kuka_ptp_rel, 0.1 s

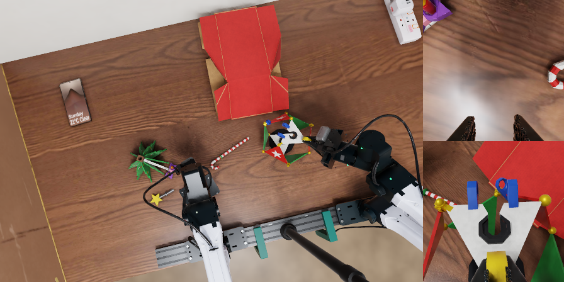R joints 20 54 25 -4 -28 -16, 255 -79 170, 55 67 -50, 77 -64 0, 10. L joints 1 60 36 -48 0 -14, 210 263 89, 31 1 -95, 27 -96 7, 25. Camera 209 220 1043, 12 -3 -99, -23 -97 0

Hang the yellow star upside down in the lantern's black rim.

R: GRIP(0.0)
L: PTP_REL {A1 0.13, A2 0.97, A3 0.72, A4 -0.63, A5 -0.71, A6 3.97}
L: GRIP(25.7)
